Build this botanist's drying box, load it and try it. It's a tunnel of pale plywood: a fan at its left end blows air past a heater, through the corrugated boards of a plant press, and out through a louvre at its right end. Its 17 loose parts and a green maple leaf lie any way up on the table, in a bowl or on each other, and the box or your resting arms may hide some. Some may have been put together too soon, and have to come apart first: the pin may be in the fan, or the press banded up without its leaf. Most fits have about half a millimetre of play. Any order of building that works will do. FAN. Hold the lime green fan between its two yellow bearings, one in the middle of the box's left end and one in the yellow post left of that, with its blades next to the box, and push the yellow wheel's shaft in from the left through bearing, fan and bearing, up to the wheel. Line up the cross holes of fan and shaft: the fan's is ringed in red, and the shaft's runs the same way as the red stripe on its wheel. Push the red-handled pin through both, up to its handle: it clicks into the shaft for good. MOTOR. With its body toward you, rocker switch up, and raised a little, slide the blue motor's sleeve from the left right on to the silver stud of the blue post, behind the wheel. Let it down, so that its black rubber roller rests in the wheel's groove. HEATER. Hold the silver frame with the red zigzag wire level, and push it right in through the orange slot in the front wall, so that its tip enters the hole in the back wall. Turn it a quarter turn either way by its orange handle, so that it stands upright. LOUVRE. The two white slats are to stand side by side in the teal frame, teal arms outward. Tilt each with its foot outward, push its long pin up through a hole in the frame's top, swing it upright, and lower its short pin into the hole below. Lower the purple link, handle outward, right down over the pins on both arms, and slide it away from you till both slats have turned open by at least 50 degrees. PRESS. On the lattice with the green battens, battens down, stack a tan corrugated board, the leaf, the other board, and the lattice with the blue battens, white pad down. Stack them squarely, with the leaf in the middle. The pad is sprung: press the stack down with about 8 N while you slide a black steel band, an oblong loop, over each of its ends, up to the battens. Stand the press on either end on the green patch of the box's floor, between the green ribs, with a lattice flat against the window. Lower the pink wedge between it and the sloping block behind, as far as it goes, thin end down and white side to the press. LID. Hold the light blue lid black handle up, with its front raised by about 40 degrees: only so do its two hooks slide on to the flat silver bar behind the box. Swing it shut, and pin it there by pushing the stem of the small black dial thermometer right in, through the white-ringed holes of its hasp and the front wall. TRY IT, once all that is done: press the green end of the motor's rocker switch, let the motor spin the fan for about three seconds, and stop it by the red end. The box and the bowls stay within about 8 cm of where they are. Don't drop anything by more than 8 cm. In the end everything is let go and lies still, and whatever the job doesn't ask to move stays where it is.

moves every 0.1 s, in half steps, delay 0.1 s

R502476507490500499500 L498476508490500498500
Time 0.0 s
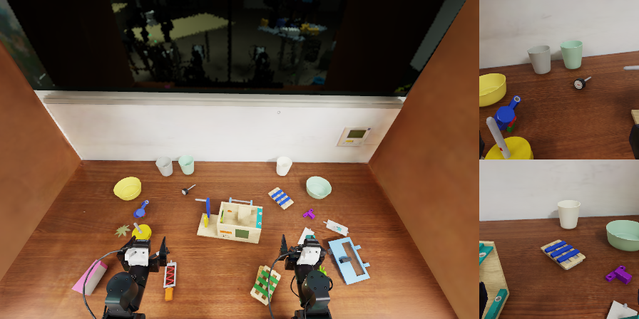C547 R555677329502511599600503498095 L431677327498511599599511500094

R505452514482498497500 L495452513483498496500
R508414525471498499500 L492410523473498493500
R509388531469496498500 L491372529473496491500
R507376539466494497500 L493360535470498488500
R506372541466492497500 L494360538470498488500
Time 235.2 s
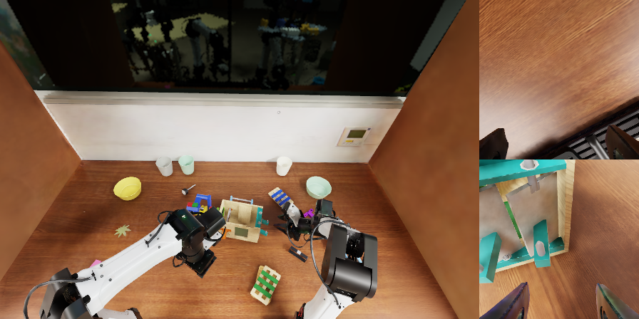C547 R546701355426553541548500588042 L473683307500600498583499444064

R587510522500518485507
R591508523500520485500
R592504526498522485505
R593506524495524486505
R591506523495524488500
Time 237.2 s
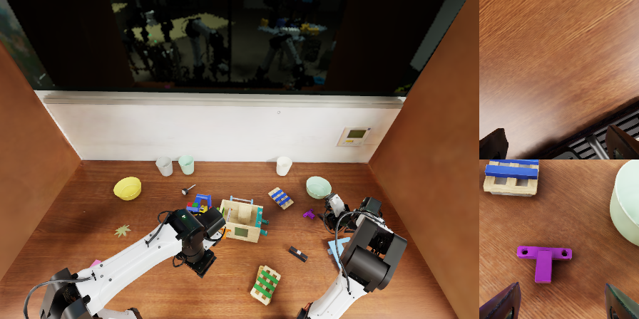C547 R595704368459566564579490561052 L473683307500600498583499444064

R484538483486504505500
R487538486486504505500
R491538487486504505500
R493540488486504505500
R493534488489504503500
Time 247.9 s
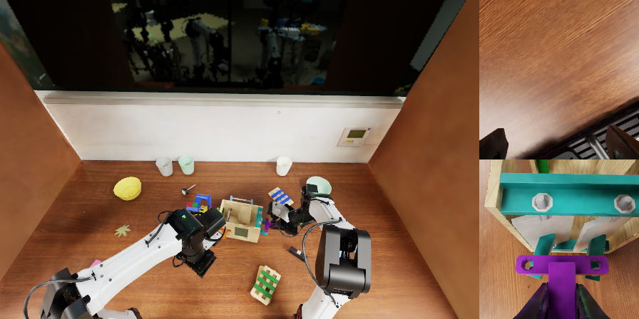C547 R538697348437577511516499599016 L473683307500600498583499444064

R506504500498504493500
R506502500498504493500
R506502501497504495500
R506502501497504495500
R506502501497502495500
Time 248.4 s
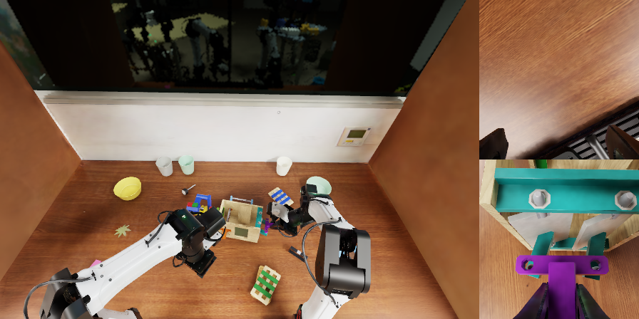C547 R538698348437577511517500599016 L473683307500600498583499444064

R506502501
R506502501
R506502501
R506500501
R505500503
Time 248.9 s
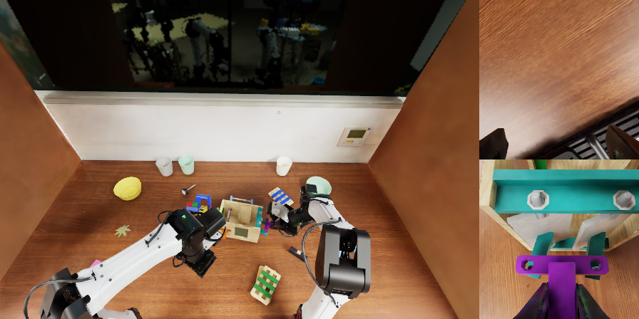C547 R538698348438577511517500599016 L473683307500600498583499444064

R503500503
R504500501
hold
hold
R506476510507502498500
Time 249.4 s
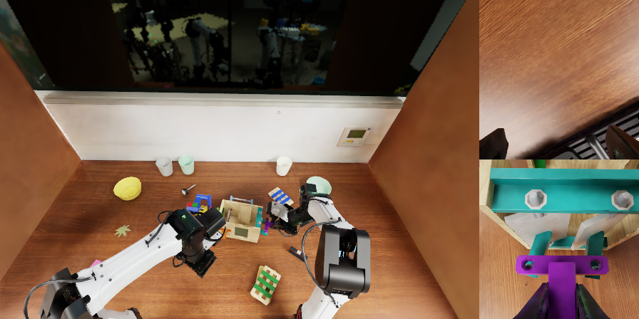C547 R538698348439578511517499599016 L473683307500600498583499444064

R506452518511502497500
R502450517510500501500
R498452514512500503500
R493474502507500506500
R491488496504500507500
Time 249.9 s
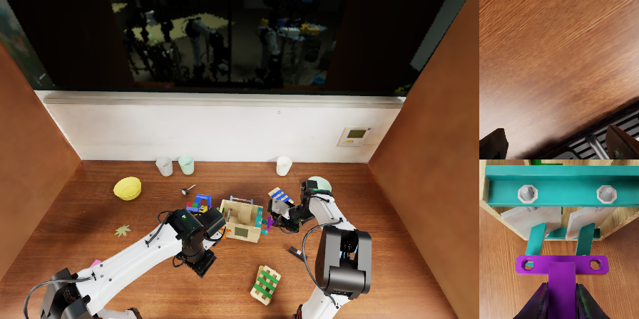C547 R540695349443582511518499598016 L473683307500600498583499444064

R488494491504498509500
R486496488501498511500
R486502488501498511500
R486504490501498511500
R486508490501498511500
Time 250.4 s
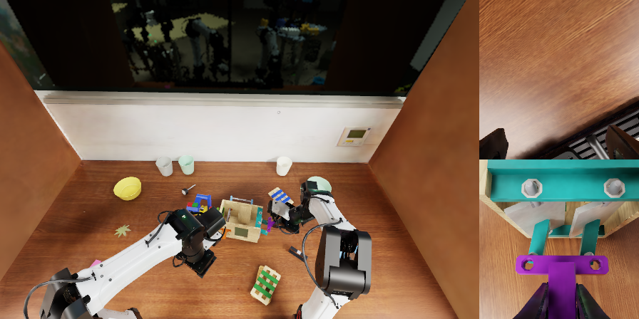C547 R540696348444582510518501598016 L473683307500600498583499444064

R487510495501498511500
R486508497501498511500
R488506499501498511500
R486506497501498511500
R487506495501498511500
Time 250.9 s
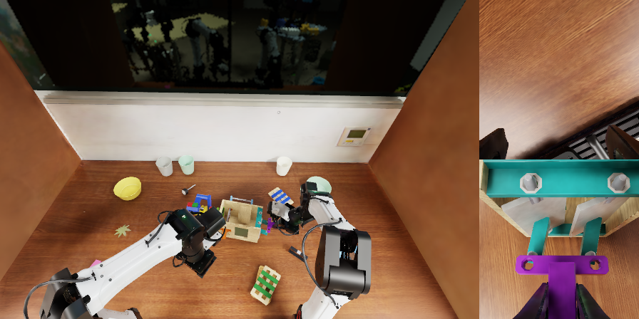C547 R540698348444582511518500598016 L473683307500600498583499444064

R487504495501498511500
R487502495501498513500
R487502495501498513500
R485500494501498511500
R486498497499498510500
